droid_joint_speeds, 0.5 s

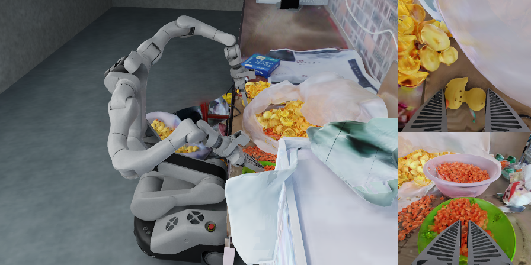R joints -74 -67 3 -124 100 -58 -38, 614 -295 110, 78 12 -61, 19 -98 5, 13. L joints -49 63 148 -87 -131 54 21, 562 424 37, 30 0 -95, 2 -100 1, 81. Camera 468 -1489 1102, -9 82 -56, 99 10 0

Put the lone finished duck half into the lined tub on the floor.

[1.02, 0.42, -0.78, 0.62, -0.34, -0.17, 0.16, 0.92, 0.00, 0.01, 0.00, -0.01, 0.00, 0.00, 0.01, 0.37]
